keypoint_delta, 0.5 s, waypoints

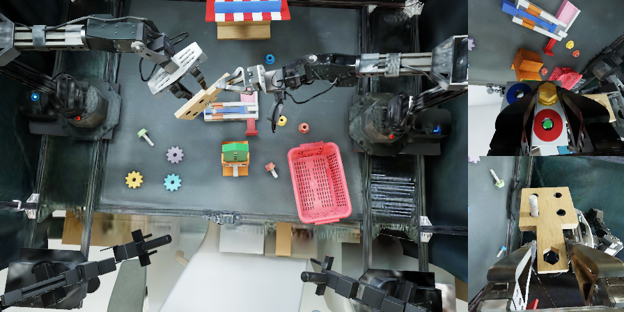R -29 769 312, -96 27 -13, -23 -94 -23, 38. L -87 802 305, 47 86 -18, 77 -30 56, 24. Camera 1048, 0 98 18, 100 0 0

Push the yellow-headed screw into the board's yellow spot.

R500500500496484496504516504 L477459508509497506492504493
